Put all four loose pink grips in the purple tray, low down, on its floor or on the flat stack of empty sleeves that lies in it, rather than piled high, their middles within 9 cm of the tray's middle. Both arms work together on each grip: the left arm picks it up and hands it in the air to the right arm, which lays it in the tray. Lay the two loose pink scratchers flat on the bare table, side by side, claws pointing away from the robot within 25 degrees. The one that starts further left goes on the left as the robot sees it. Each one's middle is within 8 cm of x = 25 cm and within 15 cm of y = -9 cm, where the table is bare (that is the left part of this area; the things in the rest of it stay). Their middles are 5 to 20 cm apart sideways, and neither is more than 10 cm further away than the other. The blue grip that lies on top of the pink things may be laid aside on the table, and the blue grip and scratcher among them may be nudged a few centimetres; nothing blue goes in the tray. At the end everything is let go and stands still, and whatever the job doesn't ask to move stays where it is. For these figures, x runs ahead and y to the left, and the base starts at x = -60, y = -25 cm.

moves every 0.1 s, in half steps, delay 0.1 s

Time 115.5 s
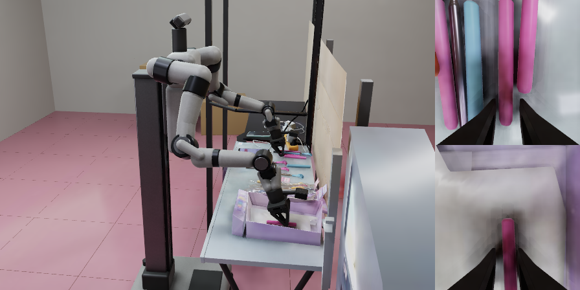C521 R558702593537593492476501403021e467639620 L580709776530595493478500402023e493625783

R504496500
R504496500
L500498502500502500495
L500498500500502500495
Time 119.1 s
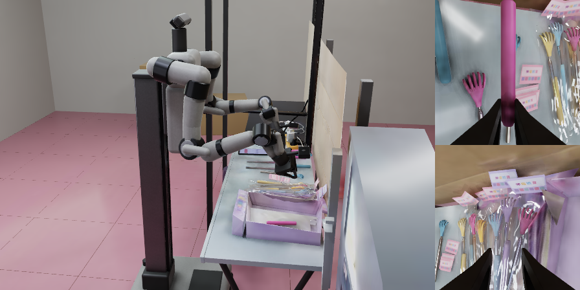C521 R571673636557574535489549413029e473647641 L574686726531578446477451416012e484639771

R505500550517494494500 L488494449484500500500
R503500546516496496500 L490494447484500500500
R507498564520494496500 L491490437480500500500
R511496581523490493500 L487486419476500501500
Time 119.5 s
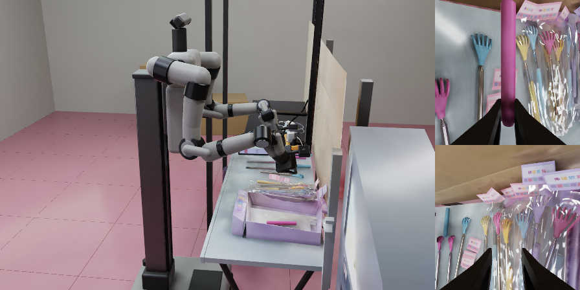C521 R573673648558567546496559419029e473648644 L572685715532571437477442422012e482643766

R505498550515494494500e494500499 L490490447484500500500
R503500546516494496500e491500495 L490490447484500500500
R504502556518494496500 L491488435480500500500e488516461
R505500566520492496500 L488488425476500501500e487518453
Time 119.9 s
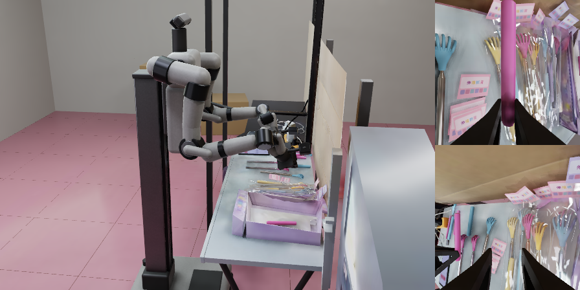C521 R576672660558558557503569427029e472649646 L571683703532563429477433430012e480645761

R503498548516494496500 L490492447484500500500
R504498538514496496500 L494494460488500499500
R504498536512496497500 L496492464490500499500
R502500536512496499500e497498488 L494494464490500499500
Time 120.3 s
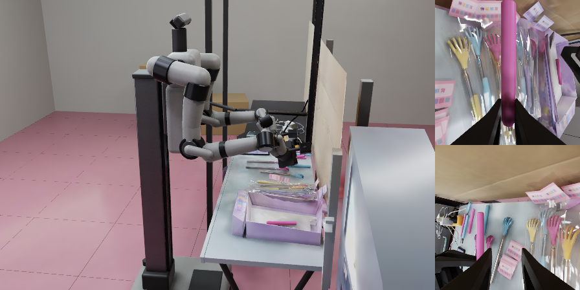C521 R577672670557551564507575434029e472649647 L569681693532554422477425438012e479648755

R501500526510498499500e494496485 L495496472492500499500
R498504514504498500500 L494498479494500501500e491506477
R501498510504498498500 L496498480494500501500e491506477
R502498516 L494498481492500501500
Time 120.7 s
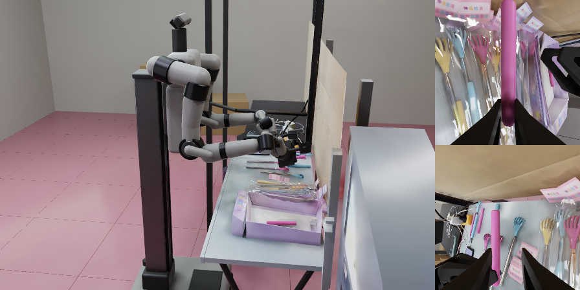C521 R578672675557546568510578439029e472649646 L568680687532550420476422442012e478649752

R502498514506498499500 L496498484
R502498514506498499500 L496498484496500500500
R503498510 L496498484
R501496508 L497500492
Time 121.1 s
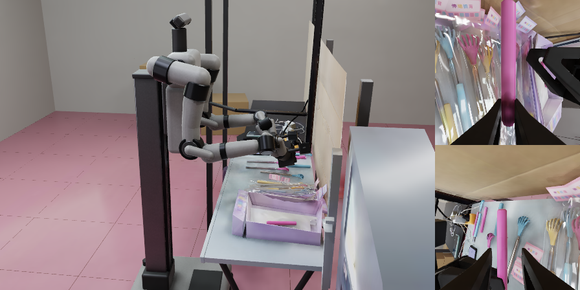C521 R578673678556545570510580441029e472649646 L568679685532547418476420445012e477649750

R502494504e499496490 L498502496
R500496500e499496488 L498502498
R498498498 L498502498
hold
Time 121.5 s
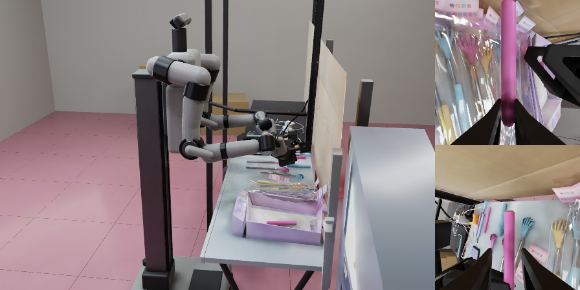C521 R578672679556543571511580442029e472648645 L568679684532547418476420445012e477649750

hold
hold
hold
hold
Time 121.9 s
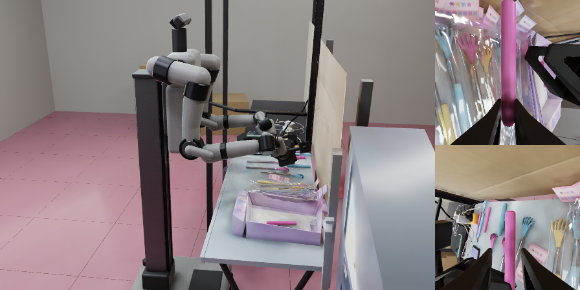C521 R578672679556543571511581442029e472648645 L568680684532547418476420445012e477649749

hold
R503508510
R506514519
R505518524
R506514517
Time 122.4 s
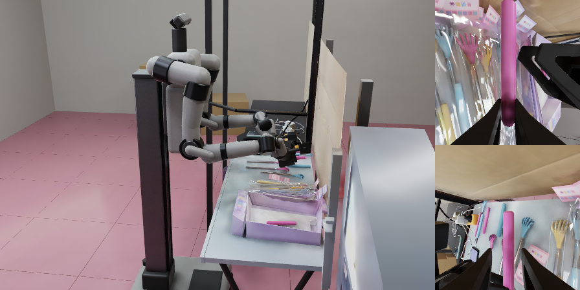C521 R578674681556544570511581442029e472648645 L568680684532547418476420445012e477649749

R507508513
R506506515
R506506515
R506508515
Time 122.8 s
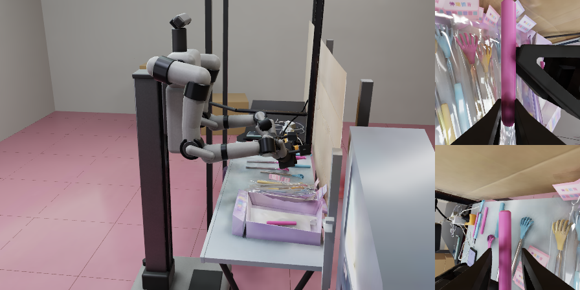C521 R579676683556544570510580442029e472648646 L568680684532547418476420445012e477649749

R506506515
R505502511
R503498506
R502498504
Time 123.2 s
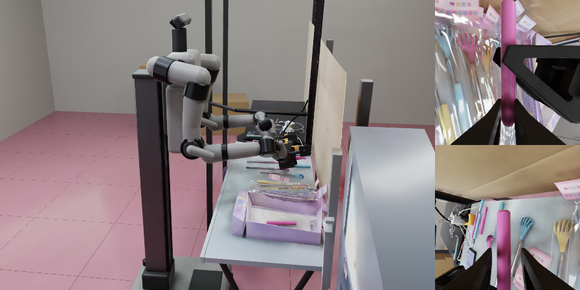C521 R580678685556544570510581442029e473648646 L568680684532547418476420445012e477649749

R502498504500500500495
R502498504500500500495
R502498504500500498492
R500500502500500500492
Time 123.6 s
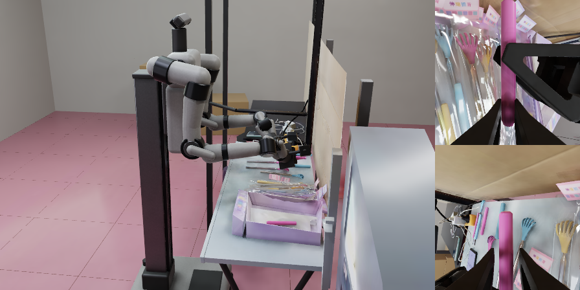C521 R580678685556544570510581442023e473648646 L568680684532547418476420445012e477649749

R500498502500498500492
R498500502500498500492
R500498500500500500494
R500500500500500500495
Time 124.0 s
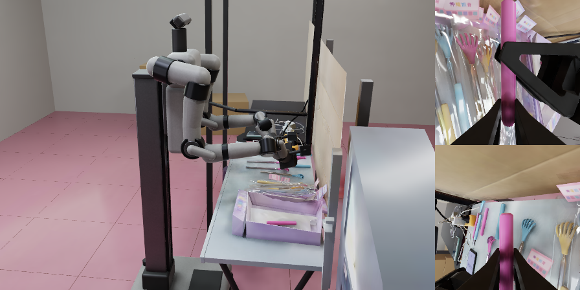C521 R580677685556543570511581442013e473648646 L568680684532547418476420445012e477649749

R498500500500500500495
R498500500500500500495
R500500500500500500506
hold
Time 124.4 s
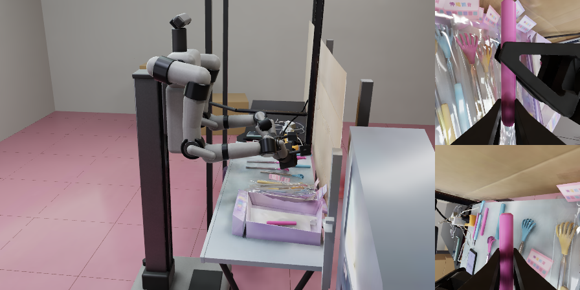C521 R580677685556543570511581442012e473648646 L568680684532547418476420445012e477649749

hold
hold
L500498498498500500515
L500498498498500500515
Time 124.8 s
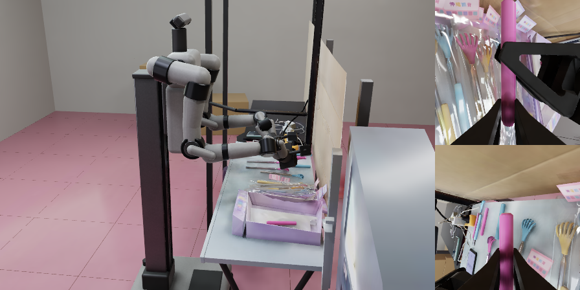C521 R580677685556543570511581442012e473648646 L568680684532547418476420445014e477649749

L500498500500500500510
hold
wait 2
R496498480496502502500 L501484526
R492496461490504503500 L500470552
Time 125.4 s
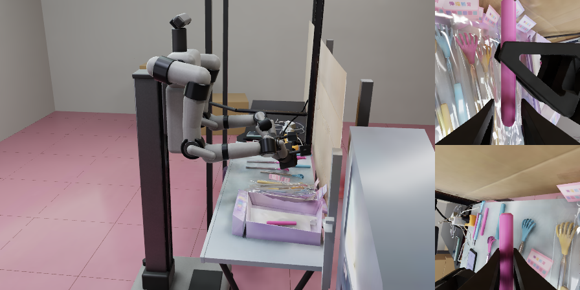C521 R580677685556543571511581442012e473648646 L567679684532547417476420445025e477649750

R493494456490504503500 L502470554
R492494443488506503500 L502488552508500501500
R486496431485508506500 L502498558514502502500
R489492433484508504500 L507502560516500500500
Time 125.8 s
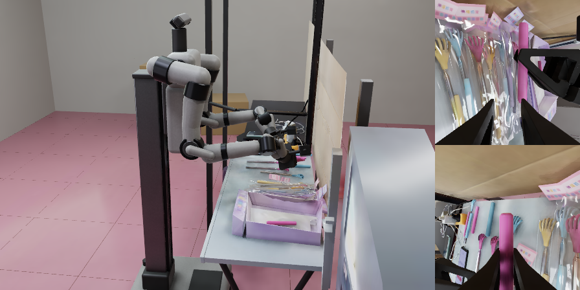C521 R579677676557550565507576435012e472648645 L568676694532548418477420444025e477649752

R487494437487506506500 L511504559522502498500
R485494435487506506500 L511510567526502499500
R488494431484508504500 L517512577528500499500
R487492439484508504500 L516514575528500499500e520474550
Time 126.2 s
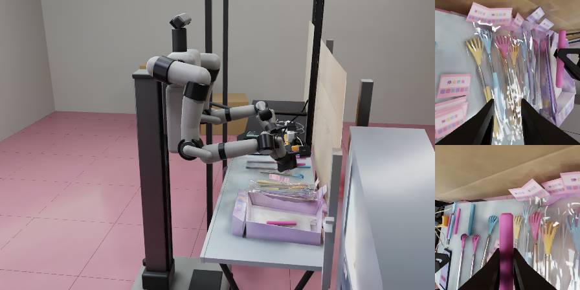C521 R576676663558559556502568427012e471648642 L570677705532558425476428435025e479647758

R487492437487506506500e500498498 L515518577530502501500e520470554
R486492431485508506500 L517516583530502501500
R495494456490506503500 L512506551518500500500
R496492462490504501500 L510508553518500500500
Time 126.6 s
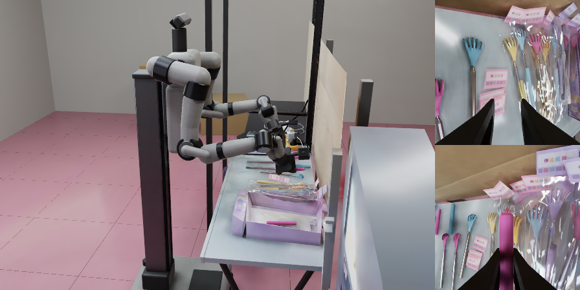C521 R573676652557567548496561421012e471648641 L572679718531570436475440423025e482642767

R490494445486506504500 L511514567524502501500
R488492425480508504500 L513518585530502501500
R495490452486506502500 L512504551518502500500
R493494454486506504500 L509506549516500500500
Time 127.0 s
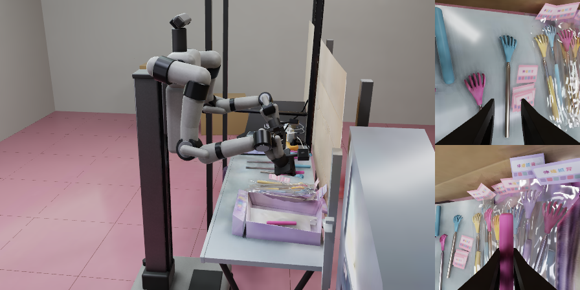C521 R572676643557572541492554416012e470647639 L575682731531579447475452416025e485638772

R489496441483506506500 L511512565522502500500
R488496425478510504500 L515516581528502501500e517456546
R495494452486506502500e504498502 L512506553518500500500
R491498455486504504500e502498498 L514502553518500498500
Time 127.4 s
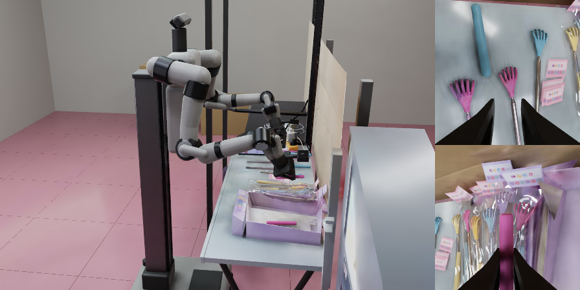C521 R570677633556578530487544411012e470647636 L576686742529586457475464410025e487633778

R486500449487504506500 L515508565522500500500
R484500429481504506500 L517510583528500499500
R490498449486504504500 L514500553516500498500
R489502453487504506500 L511504549516502500500
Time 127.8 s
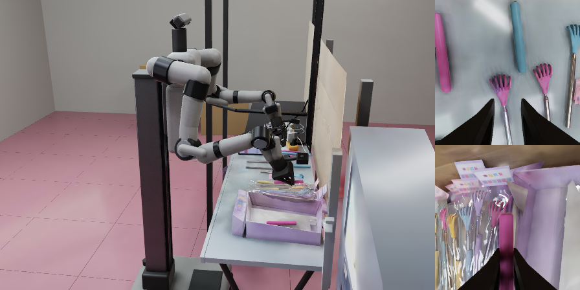C521 R567678624553582522484535408012e469646633 L578688753530590470475477406025e489628782

R486510443481504508500 L515510563524502499500
R483512434477504509500 L518508576528500499500
R481512434477504509500 L519510566522502498500
R483510437479506506500 L518514550518502498500
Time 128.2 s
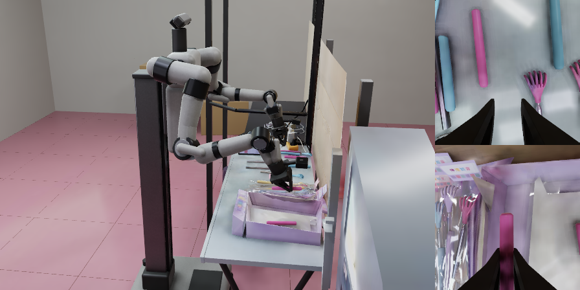C521 R564681614549587512481524405012e468644629 L581691764529594483474490404025e492624784

R486510443481506506500e495494490 L513514543516500500500
R492504465488504503500 L511506527510500499500
R493504477492502503500 L511506511
R491504475492502503500 L510512501
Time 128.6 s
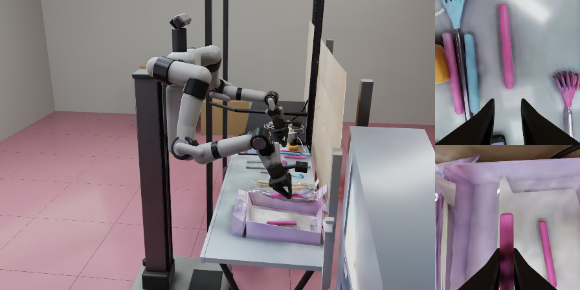C521 R562683605546589500478512403012e467643626 L583694771529595491474499404025e494622785

R489506469490502503500 L508514501
R493502475490502501500 L510510495
R494504479492502503500 L510506497
R492506483494502503500 L508506499
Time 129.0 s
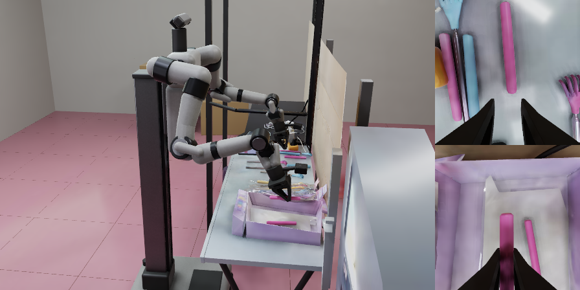C521 R560683601544590495477506403012e466642624 L583698771529595492474500403025e495622784

R494502483494502503500 L508506497
R496502482494500503500 L508508497
R496502484494500503500 L506504497
R499500490e501504508 L504498500
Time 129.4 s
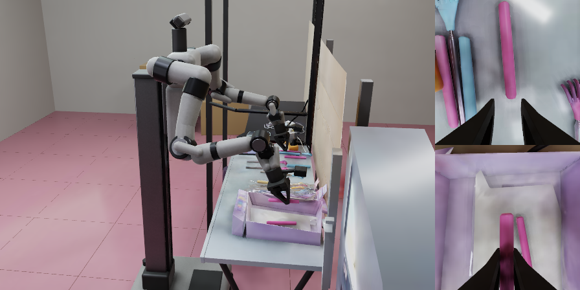C521 R559685598542591493476503403012e466642624 L584700770529595492474500403025e496622783

R502498496e501506510 L504496502
R503494506 L504496502
R500492502 L504496502
R500494502 L504496502
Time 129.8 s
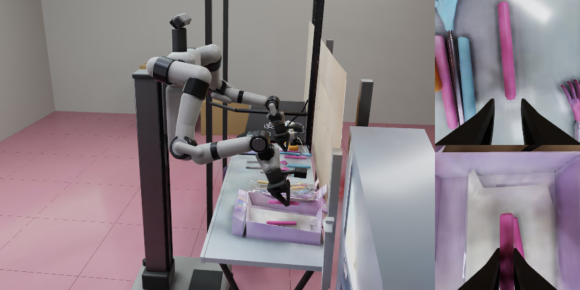C521 R559685597541591491476501403012e466642624 L584700770529595492474500403025e496623782

L504496502
hold
hold
hold
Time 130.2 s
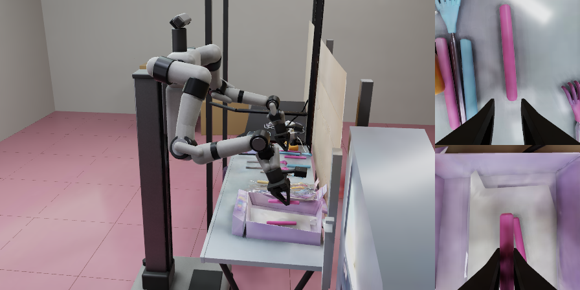C521 R559685597542590491476501403012e466642624 L585700770530595492474500404025e497623782

hold
R500510502 L503504494500490500500
R500522504500500504500 L506508485500480500500
R503536506501502506500 L507514487500486500500
R503544506501500508500 L499522490
R506524499 L498514502
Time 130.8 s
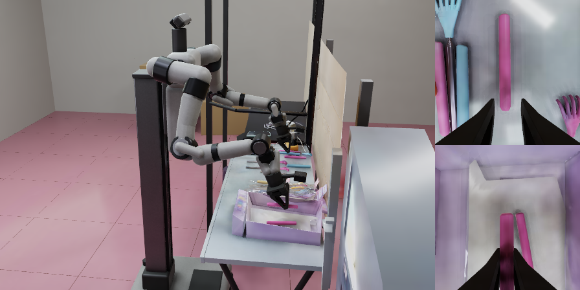C521 R558691599538592493476502403012e467642625 L586702768531595494481500402025e498626778

R506516495 L506510501
R506520495 L510510499
R500524498 L504510498
R500522498 L504508498
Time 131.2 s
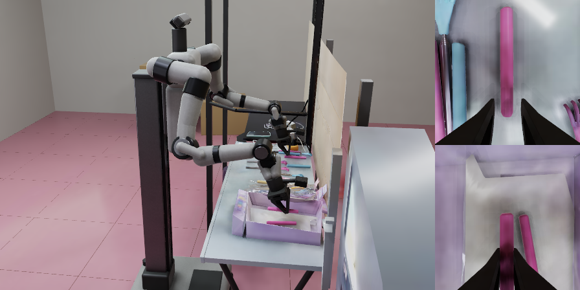C521 R559695599538592492476502403012e467642625 L587705768530595494482500402025e499626777

R502518498 L504508500
R500518498 L504508498
R500516498 L504508500
R500516498 L506508499
